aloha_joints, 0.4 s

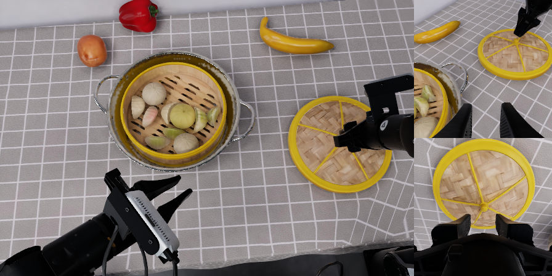R joints 5 71 -34 1 35 2, 255 -270 96, 36 5 -93, -13 99 0, 42. L joints -56 37 -25 0 14 0, 143 78 245, 49 -76 -42, -84 -54 -2, 19. Camera 20 48 800, 34 -3 -94, -10 -99 0
[-0.975, 0.654, -0.432, 0.001, 0.240, 0.007, 0.19, 0.091, 1.232, -0.589, 0.010, 0.617, 0.029, 0.42]

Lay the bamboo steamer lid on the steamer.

[-0.975, 0.655, -0.432, 0.001, 0.240, 0.006, 0.18, 0.098, 1.325, -0.549, 0.005, 0.478, 0.039, 0.42]
